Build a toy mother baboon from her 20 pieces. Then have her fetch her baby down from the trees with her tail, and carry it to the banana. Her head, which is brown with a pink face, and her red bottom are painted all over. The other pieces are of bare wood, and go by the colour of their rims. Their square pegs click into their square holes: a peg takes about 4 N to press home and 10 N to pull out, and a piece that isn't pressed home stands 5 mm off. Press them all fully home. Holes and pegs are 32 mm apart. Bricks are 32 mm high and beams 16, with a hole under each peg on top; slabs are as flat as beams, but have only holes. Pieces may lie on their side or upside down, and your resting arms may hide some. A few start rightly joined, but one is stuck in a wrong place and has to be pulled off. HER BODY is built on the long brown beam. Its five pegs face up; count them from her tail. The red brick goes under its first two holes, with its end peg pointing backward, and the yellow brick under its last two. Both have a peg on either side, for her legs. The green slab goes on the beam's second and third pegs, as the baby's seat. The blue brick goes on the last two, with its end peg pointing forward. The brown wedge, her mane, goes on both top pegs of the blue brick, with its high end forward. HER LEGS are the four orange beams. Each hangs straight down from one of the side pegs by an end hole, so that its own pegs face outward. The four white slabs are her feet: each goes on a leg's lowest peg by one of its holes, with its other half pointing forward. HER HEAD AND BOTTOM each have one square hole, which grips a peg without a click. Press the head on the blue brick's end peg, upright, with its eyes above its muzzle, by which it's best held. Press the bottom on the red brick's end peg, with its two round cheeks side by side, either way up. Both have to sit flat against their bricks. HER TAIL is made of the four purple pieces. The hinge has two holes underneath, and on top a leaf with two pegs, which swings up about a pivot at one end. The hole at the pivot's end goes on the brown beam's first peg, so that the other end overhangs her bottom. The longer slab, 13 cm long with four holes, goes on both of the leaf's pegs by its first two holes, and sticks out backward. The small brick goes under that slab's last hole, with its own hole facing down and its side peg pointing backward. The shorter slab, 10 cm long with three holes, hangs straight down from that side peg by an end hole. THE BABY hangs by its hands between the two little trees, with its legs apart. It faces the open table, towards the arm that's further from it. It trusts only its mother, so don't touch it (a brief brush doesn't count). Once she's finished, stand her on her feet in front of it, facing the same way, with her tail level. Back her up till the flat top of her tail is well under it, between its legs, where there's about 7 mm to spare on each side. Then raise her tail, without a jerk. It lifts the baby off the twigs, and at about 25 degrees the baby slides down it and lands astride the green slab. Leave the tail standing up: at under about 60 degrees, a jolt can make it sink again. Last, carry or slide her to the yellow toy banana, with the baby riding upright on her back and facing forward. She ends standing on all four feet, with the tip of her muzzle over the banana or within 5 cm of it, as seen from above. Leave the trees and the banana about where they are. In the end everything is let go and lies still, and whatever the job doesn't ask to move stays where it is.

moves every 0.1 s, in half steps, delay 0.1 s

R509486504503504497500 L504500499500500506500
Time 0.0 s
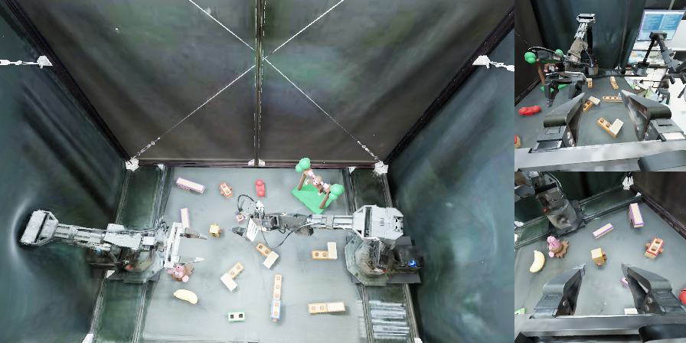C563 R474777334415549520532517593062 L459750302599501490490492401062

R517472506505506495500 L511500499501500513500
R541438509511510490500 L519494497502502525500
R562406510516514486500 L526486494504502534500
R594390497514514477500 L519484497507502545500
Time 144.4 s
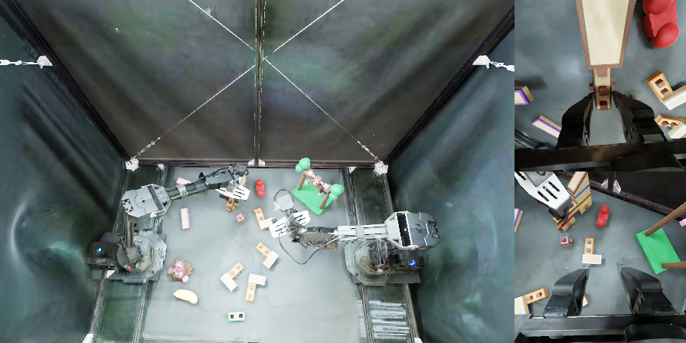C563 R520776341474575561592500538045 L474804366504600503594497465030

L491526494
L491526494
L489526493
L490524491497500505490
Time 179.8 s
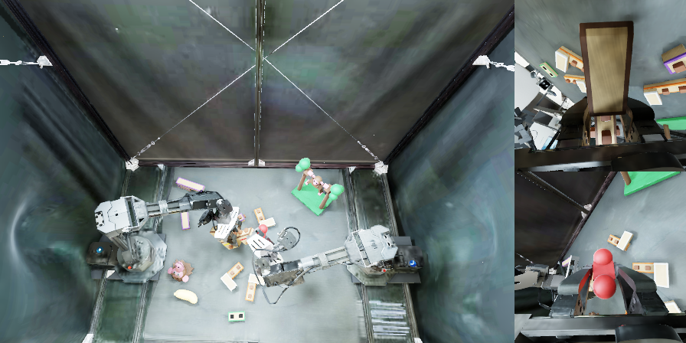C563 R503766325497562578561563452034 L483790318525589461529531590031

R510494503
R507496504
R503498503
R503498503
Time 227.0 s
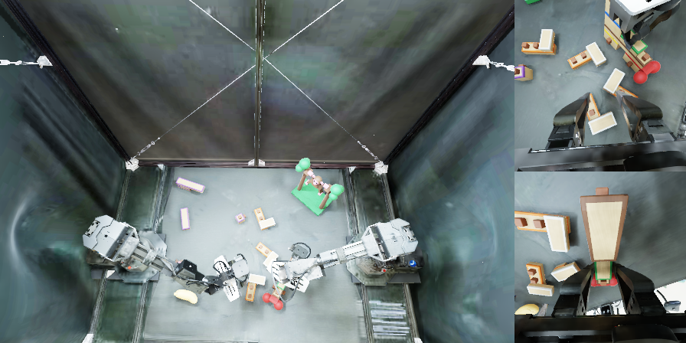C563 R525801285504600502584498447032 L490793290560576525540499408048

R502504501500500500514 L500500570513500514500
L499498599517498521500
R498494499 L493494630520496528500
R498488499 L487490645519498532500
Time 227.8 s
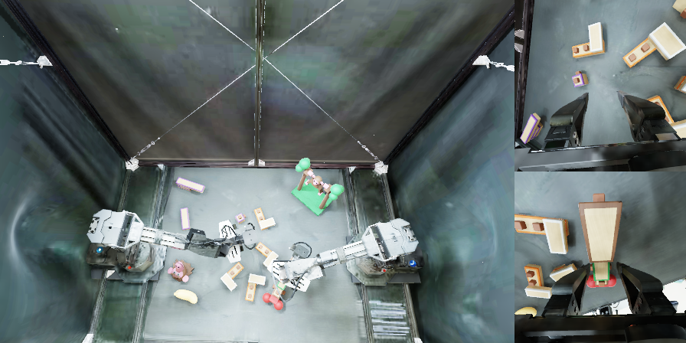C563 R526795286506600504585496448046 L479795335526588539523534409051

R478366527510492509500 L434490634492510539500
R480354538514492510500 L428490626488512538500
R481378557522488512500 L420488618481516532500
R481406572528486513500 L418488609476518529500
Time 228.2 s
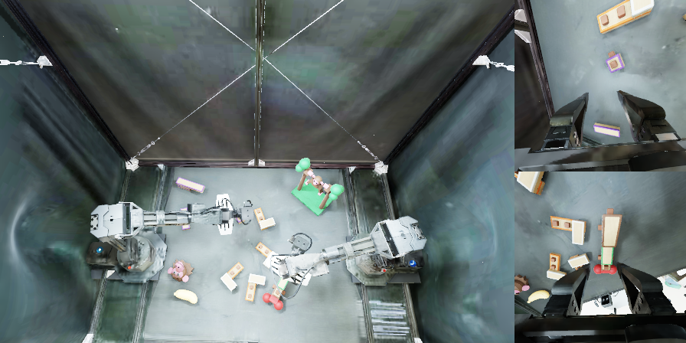C563 R524777292504599513588502453046 L466794354508594532504532405051

R476462591536476511500 L415486598472520522500
R471502604543468511500 L414482591471522517500
R470540614548456504500 L417482582469526508500
R474562617552448499500 L419482574468528502500
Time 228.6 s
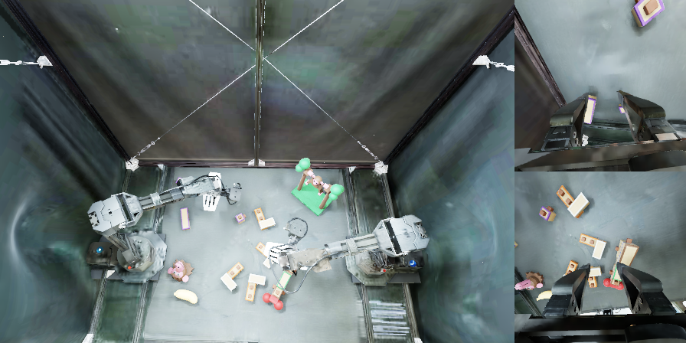C563 R519776309495593536595516473046 L449792371497599514482513402051

R478574608550438492500 L431490559472524495500
R483574599549432488500 L442500547475520492500
R489566576541436484500 L467510531484514492500
R494558556534440482500 L482516520492506492500
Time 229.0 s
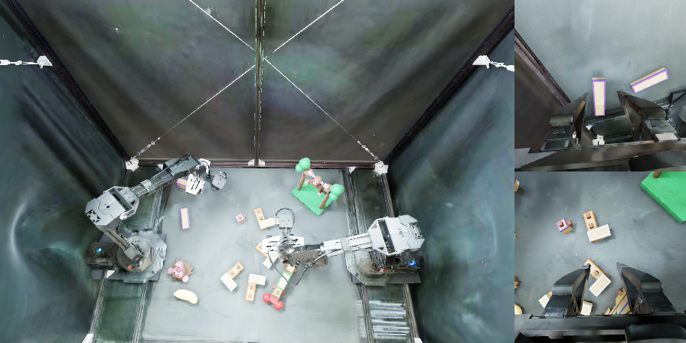C563 R516789326482580557598510516046 L437793379498600498468497405051

R497540534522454485500 L497514510496502493500
R498526522515468491500 L501514502
R499512512507484496500 L500510500
R497504503504492499500 L500506500
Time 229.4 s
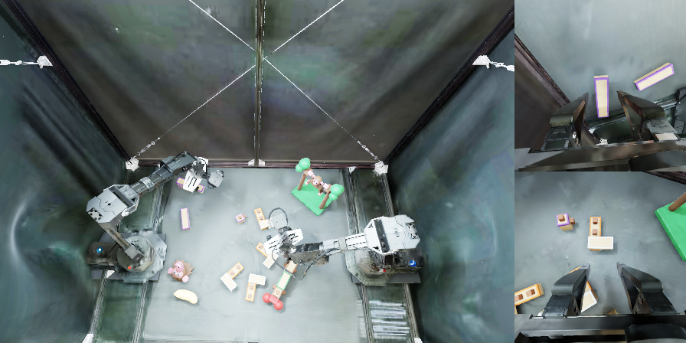C563 R516795331475575561593500538046 L437795380500600497466497406051

hold
hold
hold
hold
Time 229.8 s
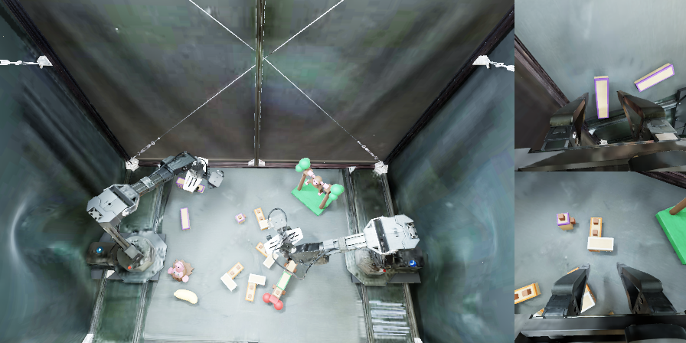C563 R516795331475575561592500539046 L437795380501600496466497406051

hold
hold
hold
L500520500
L500542500
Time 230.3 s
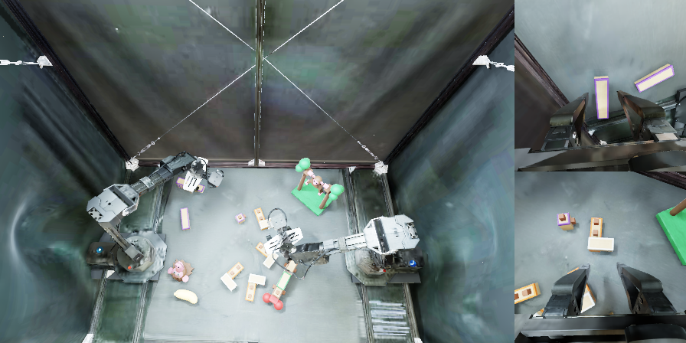C563 R516795331474575561592500539046 L437796380501600496466497406051

L498550499
L498546499
L498532499
L500522500
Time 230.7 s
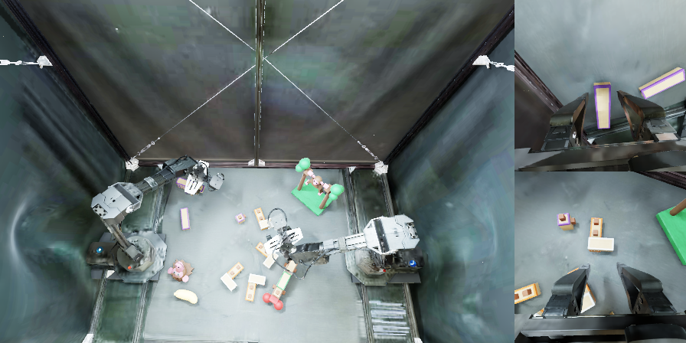C563 R516795331474575561592500539046 L437804380502600496466497406051

L500510500
L498506499
hold
hold
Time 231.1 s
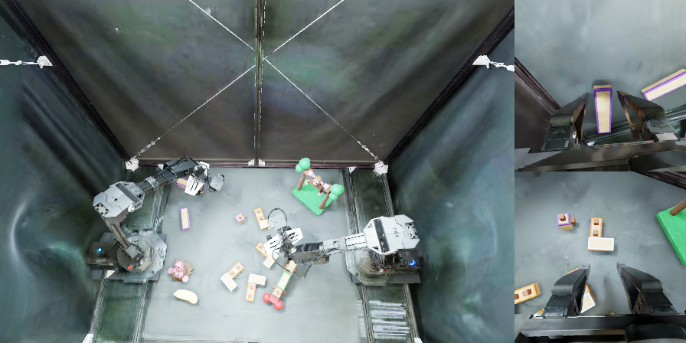C563 R516795331474575561592500539046 L437805380502600496466497406051

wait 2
L501500498500500500460
L501500498500500500460
L500498500502500501462
L500498500502500501470
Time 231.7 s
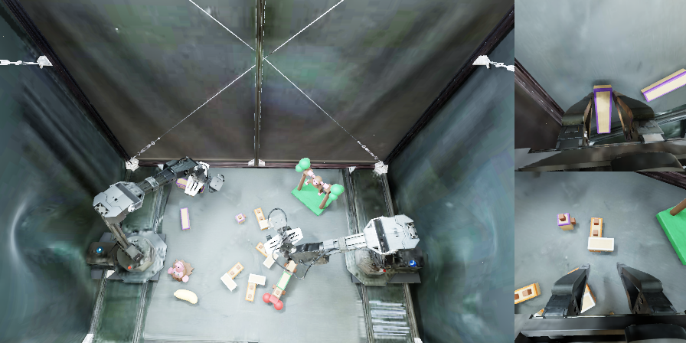C563 R516795331474575561592500539046 L437806380501600496466497406030

L502498501500498500470
L502498501500500500470
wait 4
L502494501
L502488501
L508470500500496500490
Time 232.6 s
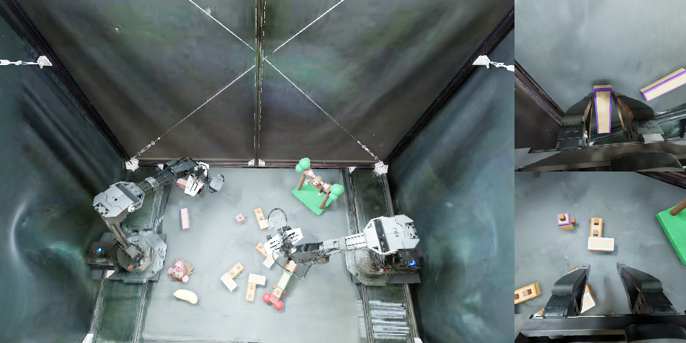C563 R516795331474575561592500539046 L436805379500600495467495406030

L514454502502494499490
L540442496505484497490
L565434488505474495490
L599442468505458495490
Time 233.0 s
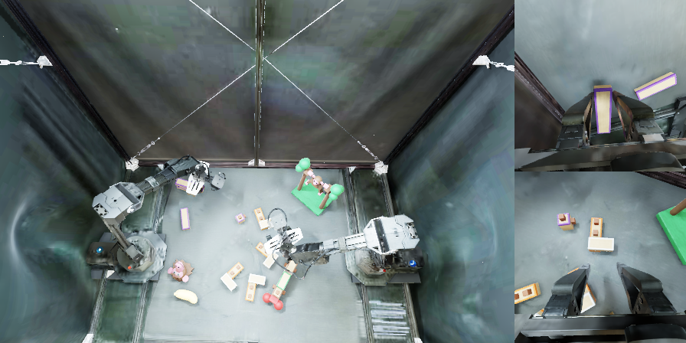C563 R516795331474575561592500539046 L440800378499600494477494403030

L620454451505446495490
L636468430503440497490
L640480416501438496490
L629488408501440496490
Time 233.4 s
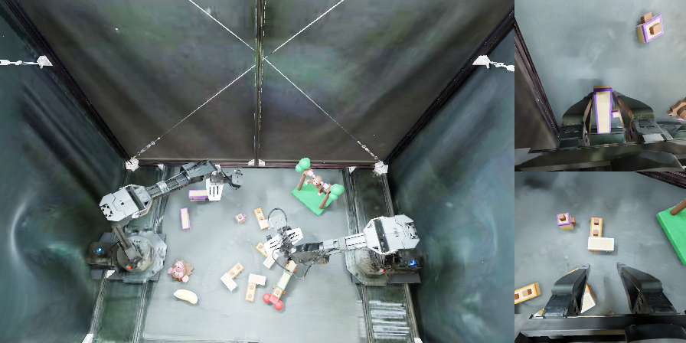C563 R516795331474575561592500539046 L462794366502600497517497402030

L620490403501442496490
L596506417501454498490
L573516432501464496490
L545526462501480496490
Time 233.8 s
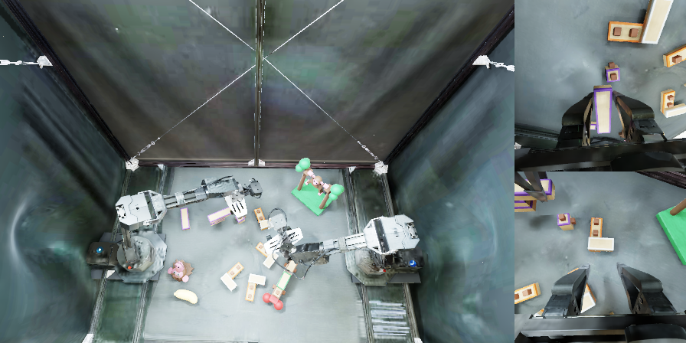C563 R516795331474575561592500539046 L479796349502600498548497412030

L529528485503490497490
L516520500
L510514503
L505506503
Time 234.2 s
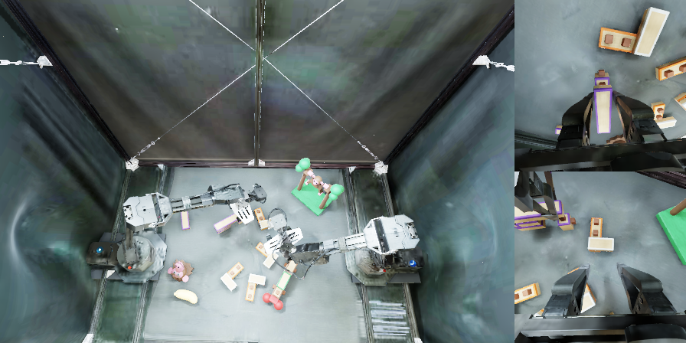C563 R516795331474575561592500539046 L482800347503600499552497415030

hold
hold
hold
hold
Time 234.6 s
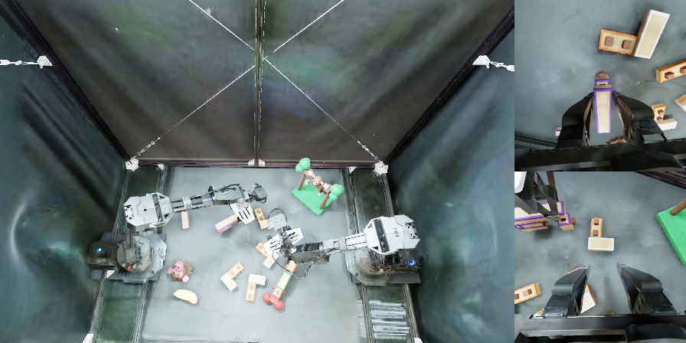C563 R516795331474575561592500539046 L483800348504600499552497415030

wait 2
L499502498
L499506498498500499490
L501506498
L500506500
L500506500
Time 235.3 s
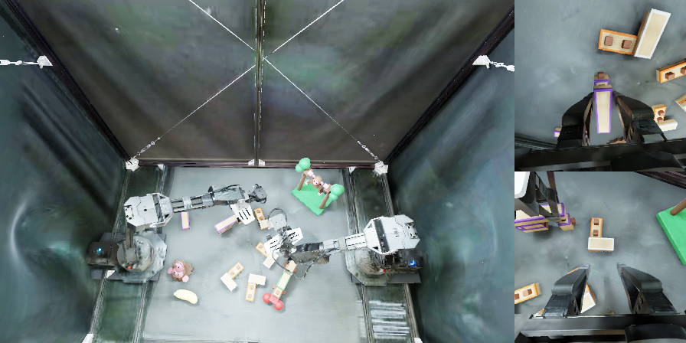C563 R516795331474575561592500539046 L483801347504600499552497415030

L500506500
L500504500
L500506500
L500506500
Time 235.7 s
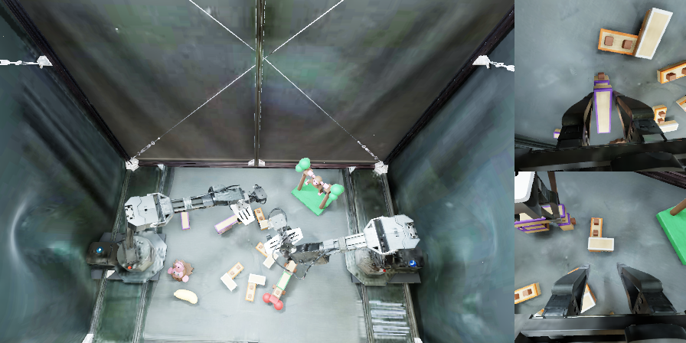C563 R516795331474575561592500539046 L483802347504600499552497415030

L500506500
L500504500
L500506500
hold
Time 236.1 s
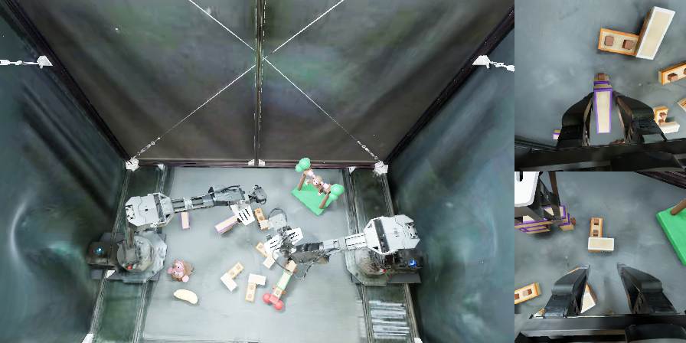C563 R516795331474575561592500539046 L483803347504600499552497415030

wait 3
L500502500
L500504500
L498510499
L496512499499500502490
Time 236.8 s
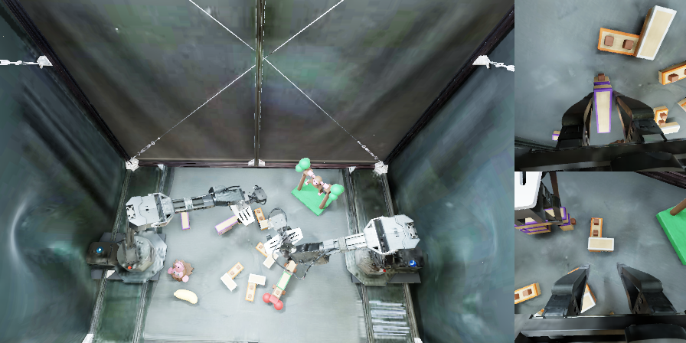C563 R516795331474575561592500539046 L483804347504600499552497415030

L496512499
L494514498499500504490
L494516498
L492516498
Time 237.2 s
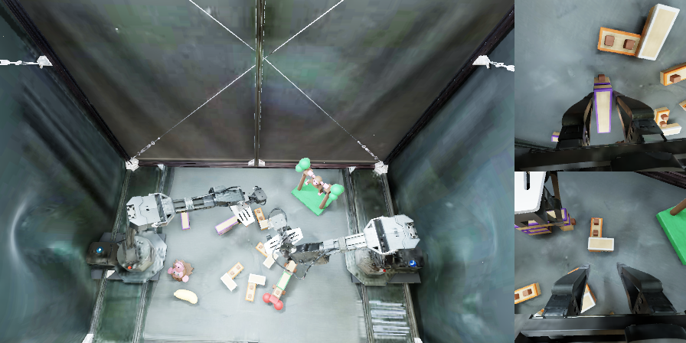C563 R516795331474575561592500539046 L483805347504600499552497415030

L492518498
L494516498
L494516498
L496514501
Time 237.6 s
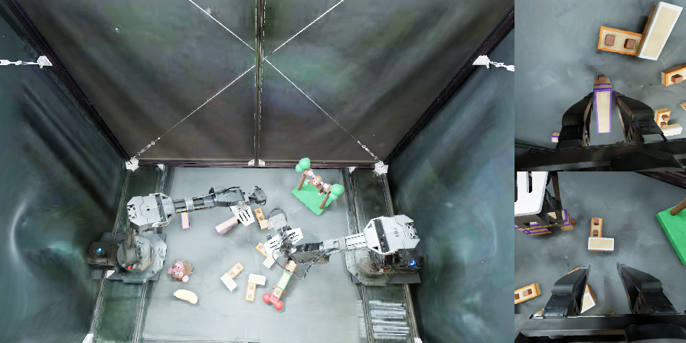C563 R516795331474575561592500539046 L482806347504600499552497415030

L494516498
L494516498
L498508501
L501504502500500500490
L499504502
L499504502
L499504502
L499504502
L499504502
L499504502
L499504502
L499504502
L499504502
L499504502500500500522
L499504502499500502522
L499504502499500502518
hold
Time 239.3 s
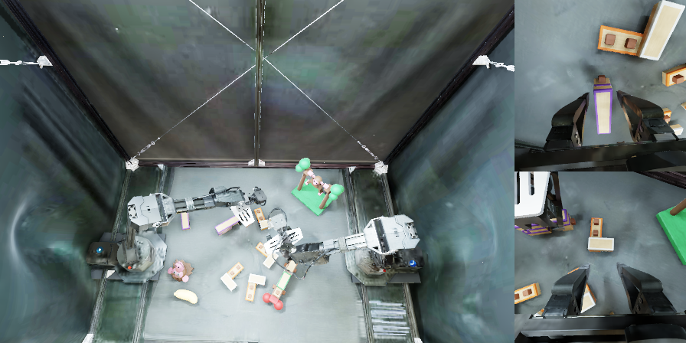C563 R516795331474575561592500539046 L482807347503600498552497415051

L501496502
L501496502
L501496502
L502496501
L504496501
L503492503
L501488502
L499476502
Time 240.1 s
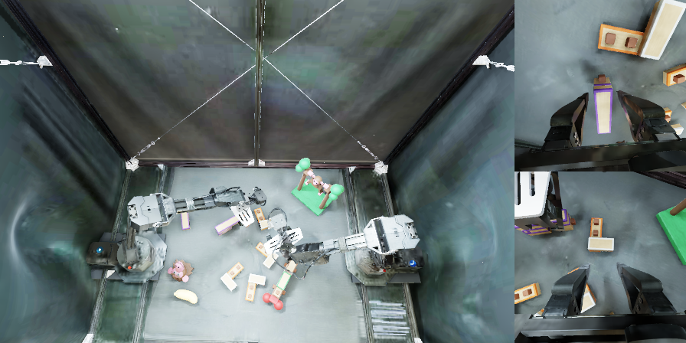C563 R516795331474575561592500539046 L482806347502600498552497415051

L500462500
L489450493494500509500
L477442484489498518500
L454448469479498534500
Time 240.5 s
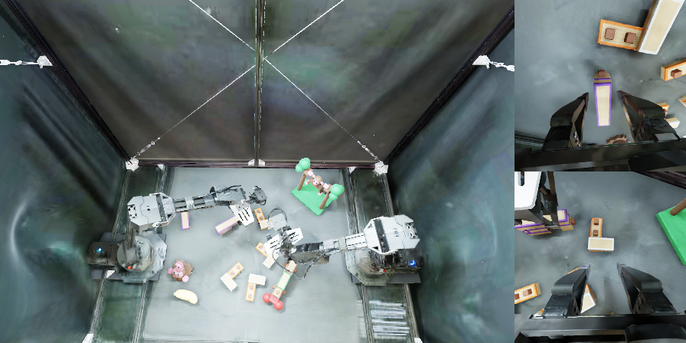C563 R516795331474575561592500539046 L479801345495600494552498415051

L440456462471498546500
L436476461469500548500
L440490462469500546500
L456504472479500532500
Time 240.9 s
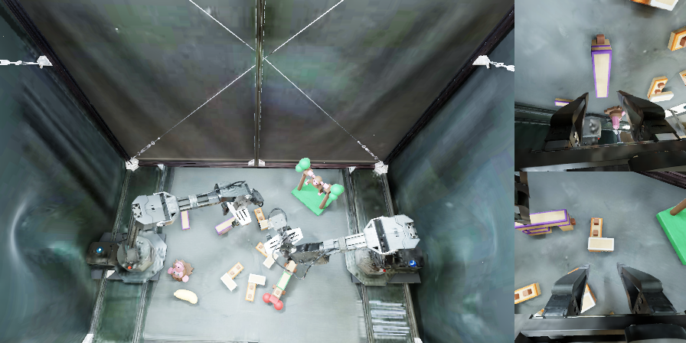C563 R516795331474575561592500539046 L468795338469592478553498415051

L470512482487500519500
L484516490494500509500
L487516493497500505500
L489512493
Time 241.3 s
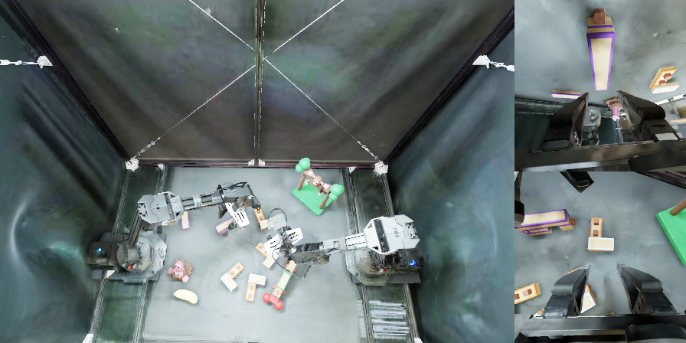C563 R516795331474575561592500539046 L465796336463589474553498415051

L491510494
L491508494
L493506494
L491508494
L493506494
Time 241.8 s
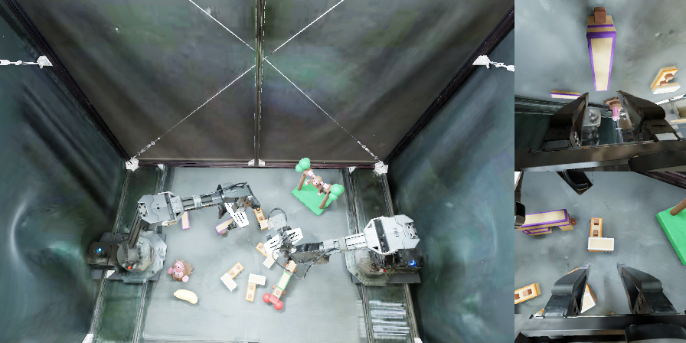C563 R516795331474575561592500539046 L465797336462589474553498415051

L495504497
L497502497
L497502497
hold
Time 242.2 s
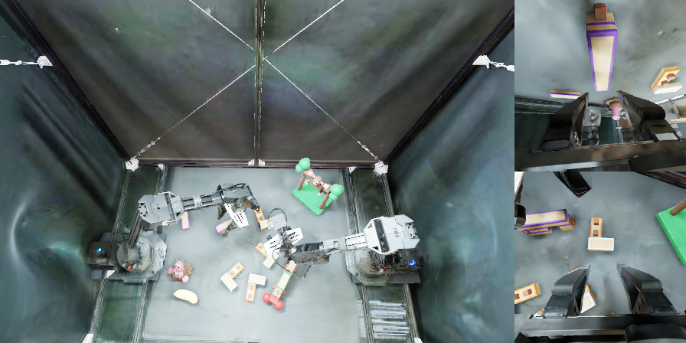C563 R516795331474575561592500539046 L464798336461588473553498415051

hold
hold
L495520497
L490538491
L487550493
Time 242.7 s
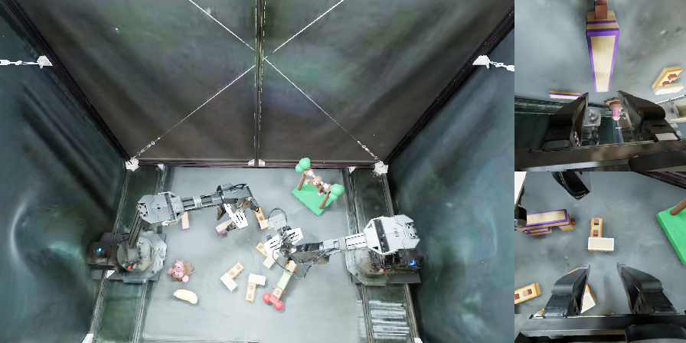C563 R516795331474575561592500539046 L463800335461588473553498416051

L486554490
L486550490499500502500
L488544491
L492532492
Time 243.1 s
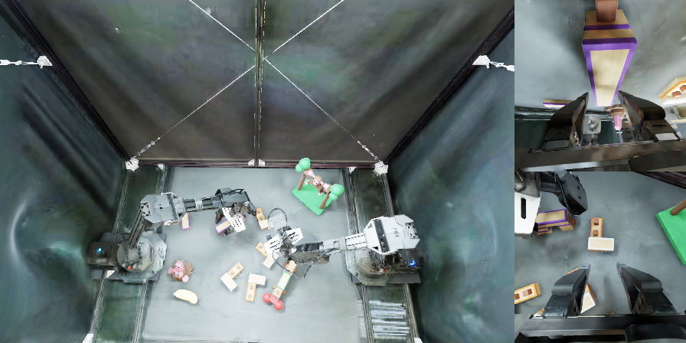C563 R516795331474575561592500539046 L461809334460588473554498416051

L495522495
L499510498
L501504498
hold
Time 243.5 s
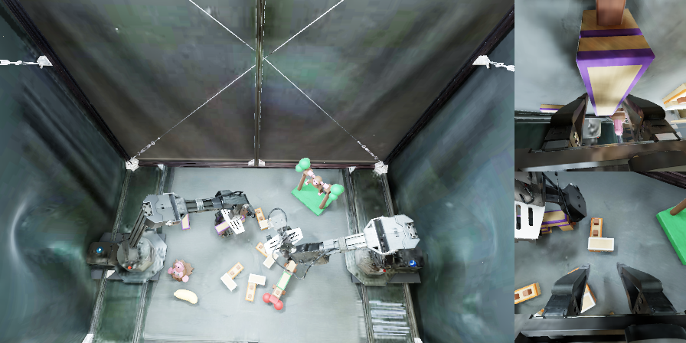C563 R516795331474575561592500539046 L460812334460588473554498416051

hold
hold
R495492488499498502500 L501502498498502499460
R490484475501494502500 L501502498498502499460
R478464441504488509500 L498500499500500500463
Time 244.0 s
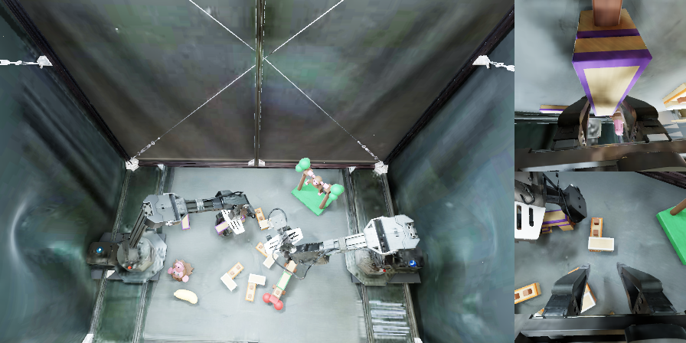C563 R516795330474575561592500540046 L460812333460588472553497415030

R467446413507484514500 L498500499500500500470
R465426381507478520500 L500500500500500500470
R469418366508476525500 L500500500500500500470
R479412358506474526500 L500494500
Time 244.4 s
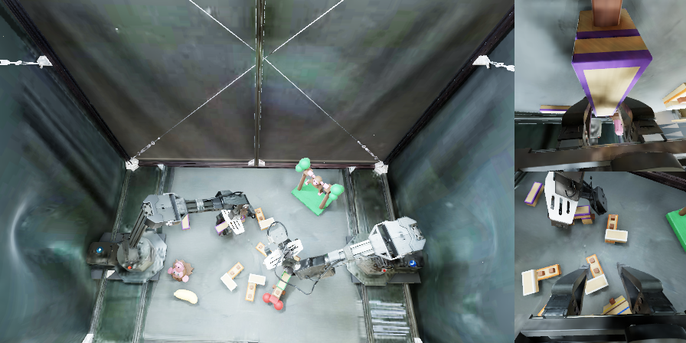C563 R511784311459569560586507550046 L460812333460588472553497415030

R488410356503474528500 L500488500
R502430358502474523500 L504472501501502498490
R512452358503472519500 L506458500501506496490
R526494360506468510500 L525442498501522490490
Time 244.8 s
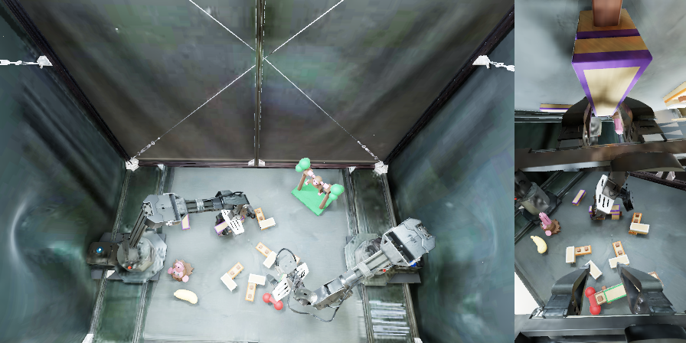C563 R512773286441561553575517564046 L459811333458586472552498415030

R536524363507464504500 L546432498502538484490
R549560368512460495500 L568436491502560478490
R562582373515458491500 L582444486503576474490
R576594381515456489500 L593450477501586473490
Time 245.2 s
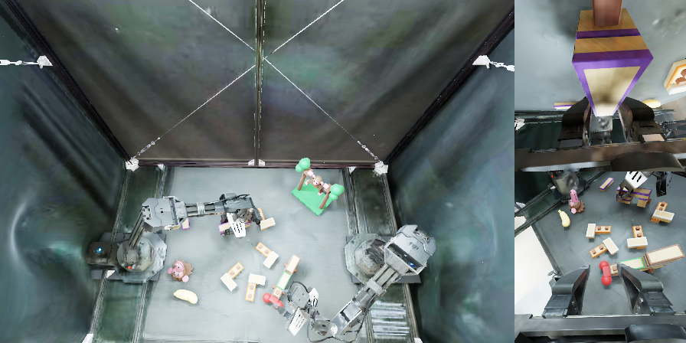C563 R522781258429559539556513582046 L469802331460590487514492401030

R587594388517456490500 L599454470502590476490
R586586407517460492500 L599458462503590480490
R582578424516464494500 L599460453505590483490
R563558450512474495500 L597460445504592485490
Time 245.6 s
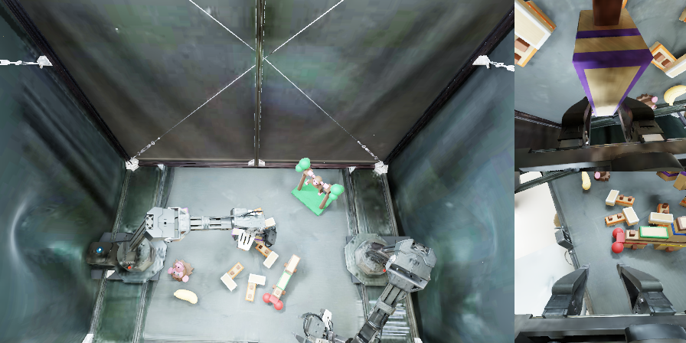C563 R535793242424559527537505593046 L483797325466594505463492407030

R545544468509482496500 L597460438506592485490
R524528488507490498500 L593464429507592487490
R511518499506496500500 L590466422509592490490
R503512503 L587472411511592490490
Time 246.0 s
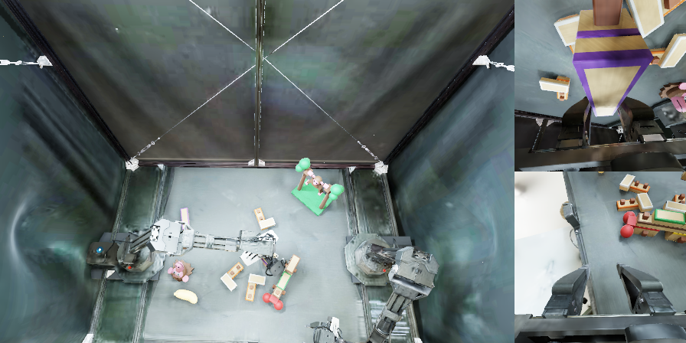C563 R540798238423560522529502596046 L497793313479595523417496444030

R503510505 L585474404511592490490
R505510503 L581472395513592491490
R505510503 L578468392517590492490
R503506503 L567470387518586494490
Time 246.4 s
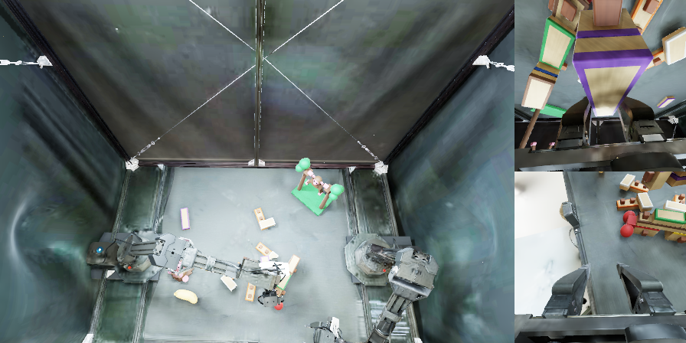C563 R541799238423559523529501596046 L511791293501592538400498507030

R501504502 L561472386518582494490
L548484403514566493490
L537496421512552493490
L526508455508530492490
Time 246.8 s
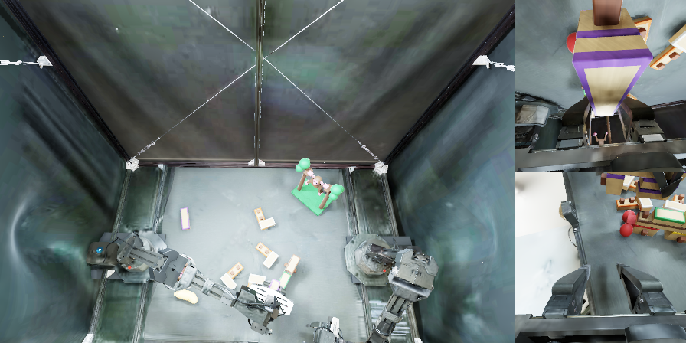C563 R541799238423559523529501596046 L518792276517589542411495545030

L520512478504516493490
L512510495502506494490
L508508502
L506498502
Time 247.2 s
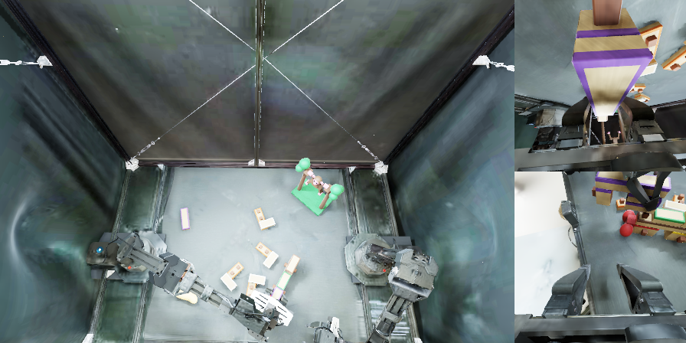C563 R541799238423559523529501596046 L520795275520588543413496550030

L506492502
L506490502
L506490502
L506488502
L504488501
L504488501
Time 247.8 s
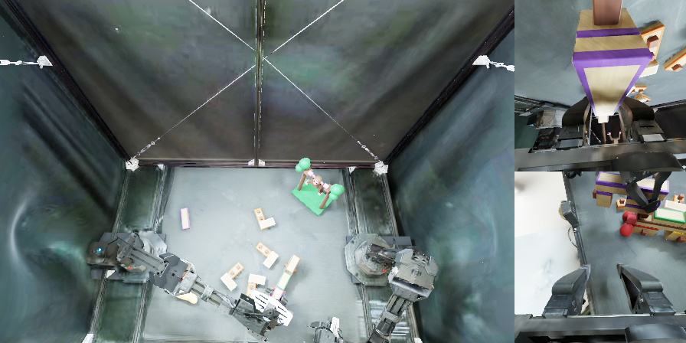C563 R541799238423559523529501596046 L520796275520588543413496550030

L504490501
L504492501
L502492501
L502492501
L502492501
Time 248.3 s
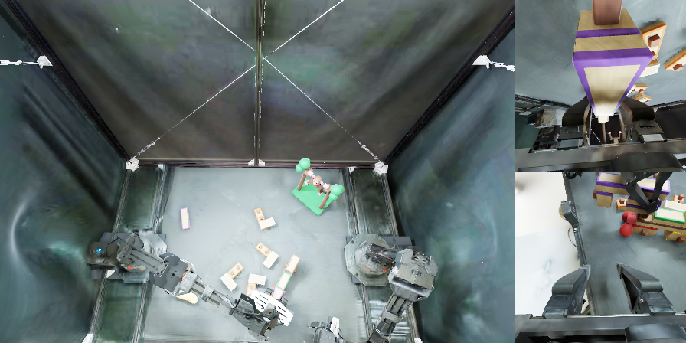C563 R541799238423559523529501596046 L520795275521588543413496550030

L500492500
L500492500
L500492500
L500492500
L500494500
L500494500
L502496501
L502496501
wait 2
L501502502
L501504502
L502504501
L501506502
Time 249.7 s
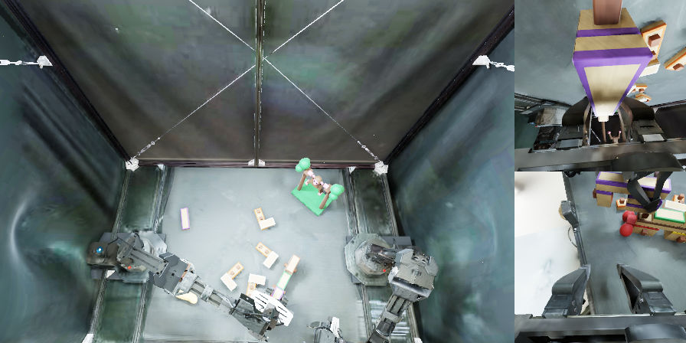C563 R541799238423559523529501596046 L520795275521588543413497550030

L499508502
L499510502
L499510504
L497512503
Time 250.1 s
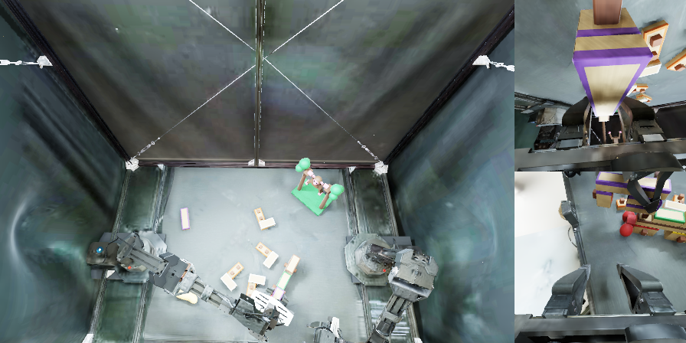C563 R541799238423559523529501596046 L521795275522588542413498550030

L497514505
L498514508
L500512508
L501510511
L501512511
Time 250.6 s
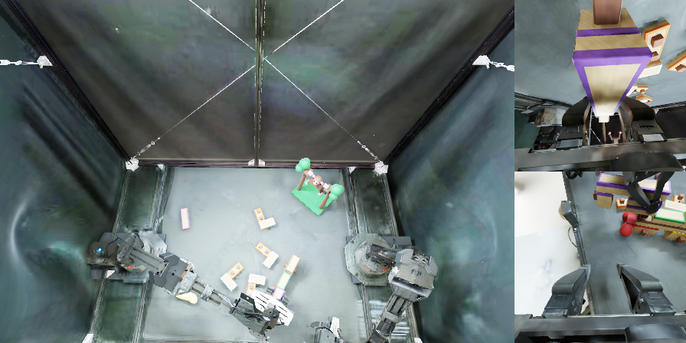C563 R541799238423559523529501596046 L521795275522588542413498550030

L500512508
L500514506
L498516506
L497516503
